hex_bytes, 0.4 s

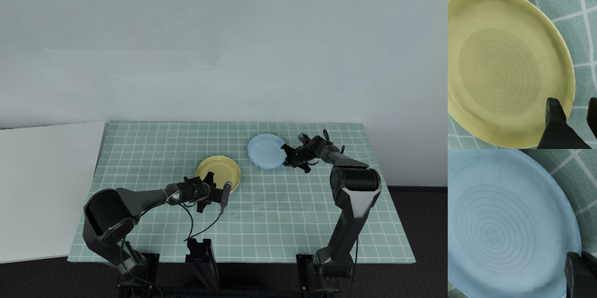R 256 894 513, -28 93 24, 70 37 -61, 2. L -59 869 369, 13 93 35, -29 38 -88, 28. Camera 920, -1 84 55, 100 1 0

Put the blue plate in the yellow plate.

7C57626C78017EE7CFFFF5D97DD5AB8437F4485B79
